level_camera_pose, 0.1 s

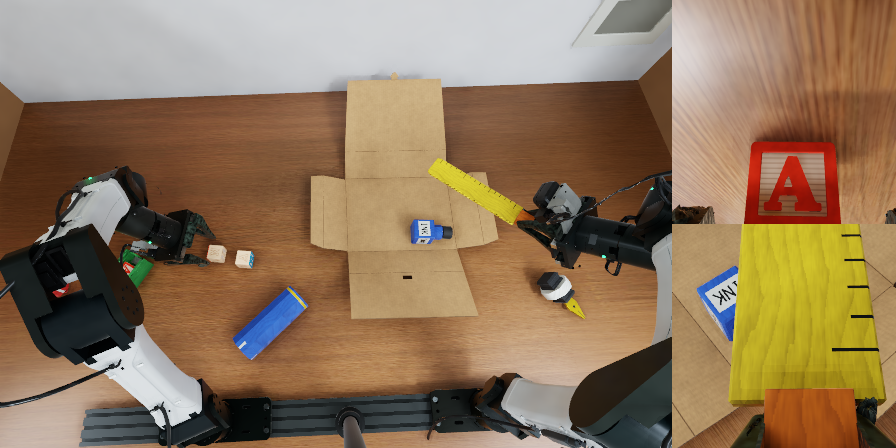R 323 605 246, -61 62 50, 62 -1 78, 20. L -277 760 246, 51 86 -5, 10 0 99, 55. Camera 797, -1 93 37, 100 1 0
R581651311439562550562499578020 L431690312551586495510500599055

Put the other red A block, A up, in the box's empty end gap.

R581651312439562550562499578016 L433692311552585494510501599057
